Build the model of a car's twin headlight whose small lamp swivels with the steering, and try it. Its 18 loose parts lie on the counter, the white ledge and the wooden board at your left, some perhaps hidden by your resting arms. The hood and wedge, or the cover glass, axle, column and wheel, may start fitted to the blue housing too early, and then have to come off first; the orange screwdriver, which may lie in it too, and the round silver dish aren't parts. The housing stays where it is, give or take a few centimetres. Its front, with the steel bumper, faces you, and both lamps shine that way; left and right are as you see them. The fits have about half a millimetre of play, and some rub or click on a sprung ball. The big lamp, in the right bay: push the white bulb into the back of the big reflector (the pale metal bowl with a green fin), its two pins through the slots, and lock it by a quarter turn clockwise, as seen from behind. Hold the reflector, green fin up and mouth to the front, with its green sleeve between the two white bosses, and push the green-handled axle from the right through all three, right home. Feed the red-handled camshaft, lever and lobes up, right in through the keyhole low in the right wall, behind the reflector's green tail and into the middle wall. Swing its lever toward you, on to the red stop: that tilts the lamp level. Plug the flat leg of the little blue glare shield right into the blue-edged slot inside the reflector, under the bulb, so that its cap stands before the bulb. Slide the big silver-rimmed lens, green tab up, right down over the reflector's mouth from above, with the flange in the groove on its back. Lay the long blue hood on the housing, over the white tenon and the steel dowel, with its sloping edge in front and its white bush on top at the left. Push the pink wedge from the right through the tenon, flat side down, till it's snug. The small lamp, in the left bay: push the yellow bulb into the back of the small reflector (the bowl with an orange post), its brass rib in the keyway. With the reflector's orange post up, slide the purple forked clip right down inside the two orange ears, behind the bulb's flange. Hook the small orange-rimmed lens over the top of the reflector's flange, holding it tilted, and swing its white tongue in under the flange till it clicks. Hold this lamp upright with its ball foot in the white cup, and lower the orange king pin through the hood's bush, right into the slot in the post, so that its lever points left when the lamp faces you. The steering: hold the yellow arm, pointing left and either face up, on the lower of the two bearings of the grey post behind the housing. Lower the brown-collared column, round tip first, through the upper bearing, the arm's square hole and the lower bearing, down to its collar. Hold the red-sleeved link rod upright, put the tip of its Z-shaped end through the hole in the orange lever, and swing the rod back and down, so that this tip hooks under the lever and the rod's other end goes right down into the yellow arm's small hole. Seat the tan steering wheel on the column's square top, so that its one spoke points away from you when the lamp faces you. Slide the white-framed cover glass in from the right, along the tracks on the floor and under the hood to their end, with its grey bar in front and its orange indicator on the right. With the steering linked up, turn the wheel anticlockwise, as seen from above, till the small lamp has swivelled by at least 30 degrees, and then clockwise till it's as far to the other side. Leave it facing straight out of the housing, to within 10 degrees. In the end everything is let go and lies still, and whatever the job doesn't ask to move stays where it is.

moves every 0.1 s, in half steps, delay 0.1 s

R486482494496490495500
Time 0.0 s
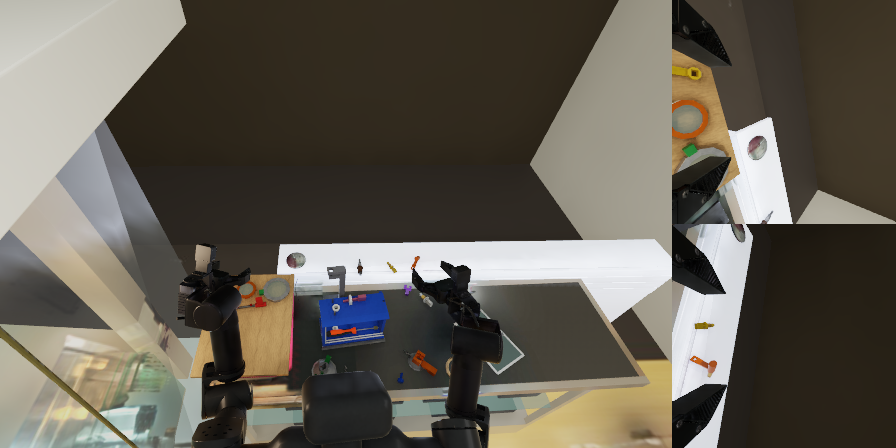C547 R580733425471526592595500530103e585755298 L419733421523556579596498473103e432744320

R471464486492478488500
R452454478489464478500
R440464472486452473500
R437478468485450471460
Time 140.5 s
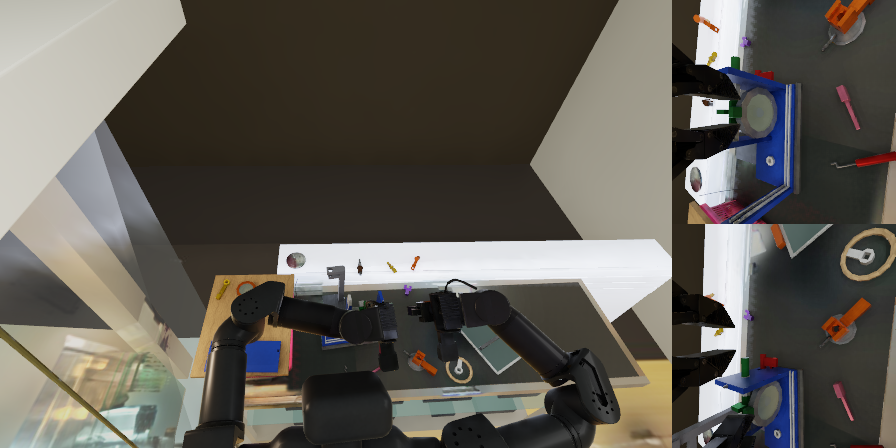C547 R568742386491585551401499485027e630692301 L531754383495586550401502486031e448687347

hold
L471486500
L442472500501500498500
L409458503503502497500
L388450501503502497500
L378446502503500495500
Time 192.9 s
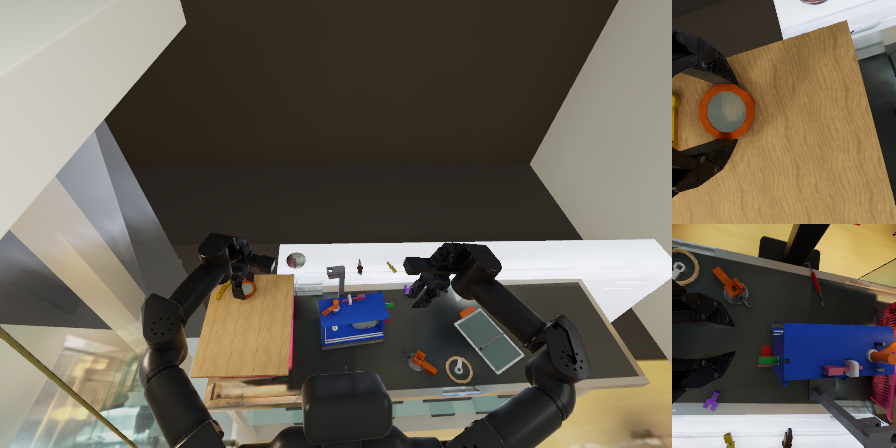C547 R568743392472596495483500599030e622686317 L422766416499600498477498403068e404690334

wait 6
L499478498
L500454500
L500436506
L502432508
L508432485
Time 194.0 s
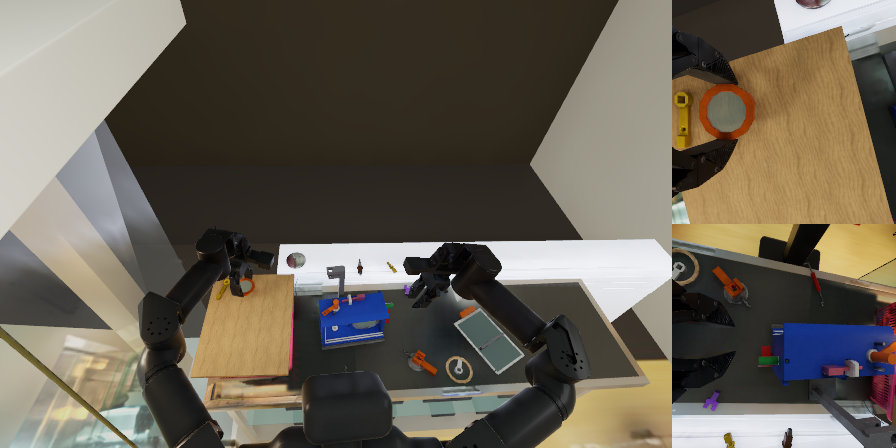C547 R568743392472596495483500599030e622686317 L421759415499600497476496403068e403687333

L515430465502502499490
L540428436501510502490
L562428420501516504490
L585448411500522506490
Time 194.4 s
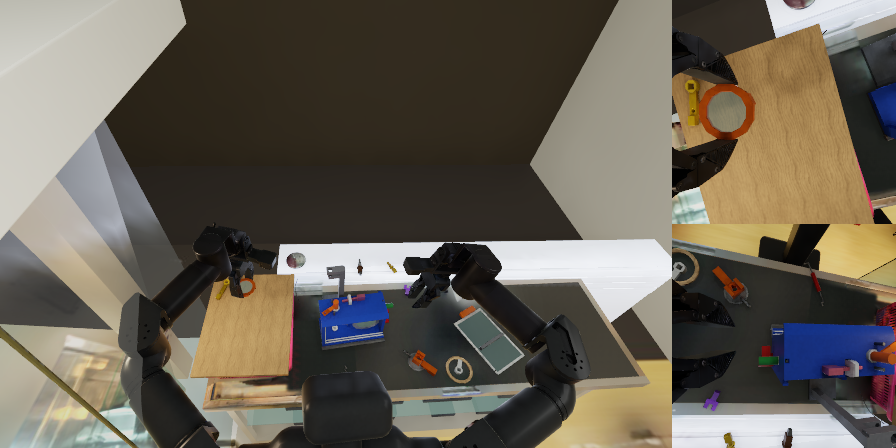C547 R568743392472596495483500599030e622686317 L427747405497600495473495404068e397682328

L591468413498524507490
L598492413498528507490
L598506413499528504490e509474504
L600520413499528504490e518476511
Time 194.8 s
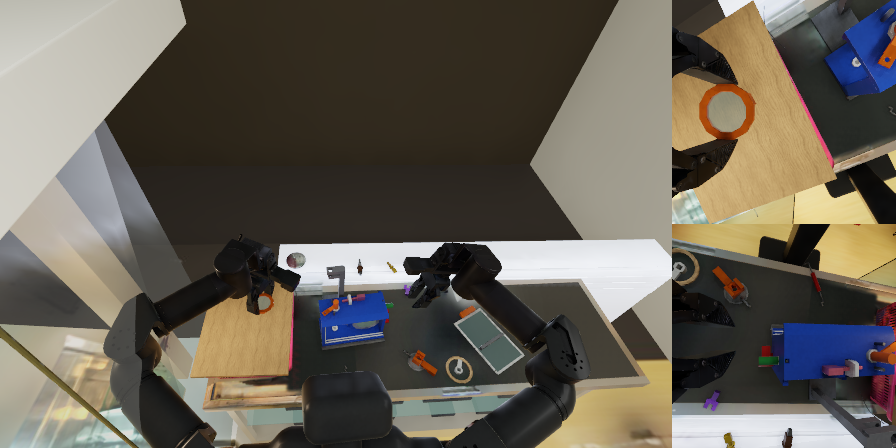C547 R568743392472596495483500599030e622686317 L446744386493600494457492410068e395678325

L595524416499528504490
L596536416499530502490
L594544415500530500490
L591552413499530498490
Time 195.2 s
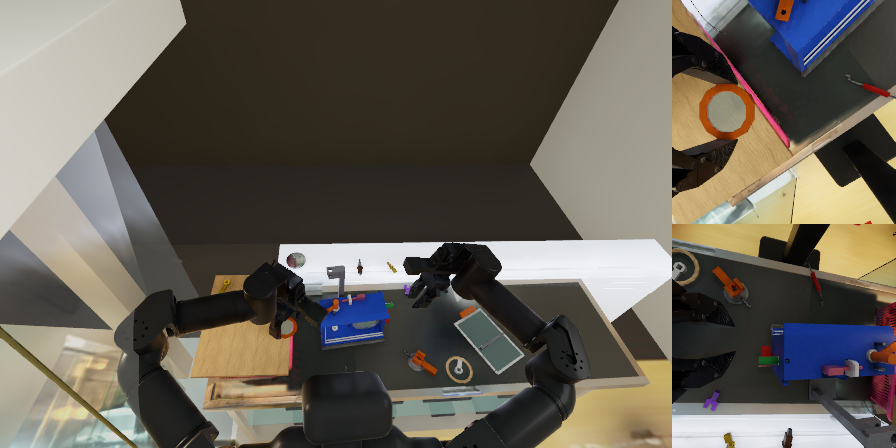C547 R568743392472596495483500599030e622686317 L465750369490599496441490420068e400676329

L588558414497530497490
L585572419496530495490
L580582425498528494490
L569602443498526492490
